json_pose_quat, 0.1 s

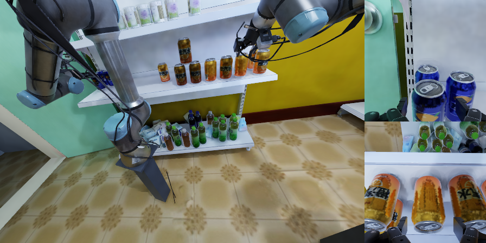R 484 6 839, 66 23 -71, -33 94 0, 72. L 311 967 834, 90 31 -32, 32 -95 0, 74. Camera -261 41 997, 70 37 -61, 34 -92 -17
{"right": {"position": [0.484, 0.006, 0.839], "rotation": [0.374, -0.153, 0.912, 0.064], "gripper": 0.072}, "left": {"position": [0.311, 0.967, 0.834], "rotation": [0.097, -0.802, -0.132, -0.575], "gripper": 0.074}}

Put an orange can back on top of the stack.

{"right": {"position": [0.466, -0.004, 0.855], "rotation": [0.386, -0.148, 0.908, 0.064], "gripper": 0.071}, "left": {"position": [0.307, 0.946, 0.838], "rotation": [0.105, -0.800, -0.143, -0.573]}}
